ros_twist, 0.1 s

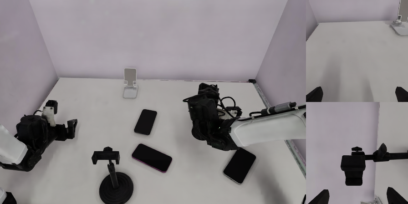R 383 -186 201, 94 -29 -16, -17 -2 -99, 76. L 373 366 83, 94 -9 -33, -9 -100 1, 94. Camera -170 4 676, 75 1 -67, 2 -100 1

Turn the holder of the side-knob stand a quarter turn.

right_twist: {linear: {x: 0.088, y: -0.011, z: 0.015}, angular: {x: 0.05, y: -0.06, z: 0.12}}
right_gripper: {position: 0.076}
left_twist: {linear: {x: 0.000, y: 0.000, z: 0.000}, angular: {x: 0.00, y: 0.00, z: 0.00}}
left_gripper: {position: 0.094}
